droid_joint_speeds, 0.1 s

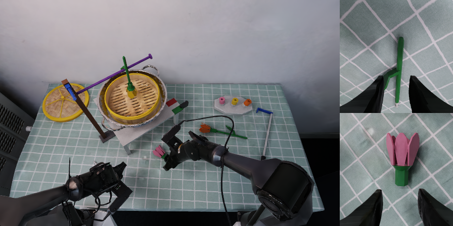R joints 47 97 -51 17 27 -17, 230 -14 66, 14 35 -92, 77 -63 -12, 36. L joints -50 75 -28 17 51 68, 140 207 64, 16 19 -97, -77 64 0, 26. Camera -17 -15 849, 50 1 -87, 1 -100 0

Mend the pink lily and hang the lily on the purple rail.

[0.01, 0.28, 0.05, 0.26, -0.34, -0.08, 0.63, 0.14, 0.21, 0.26, 0.16, -0.50, -0.02, 0.73]
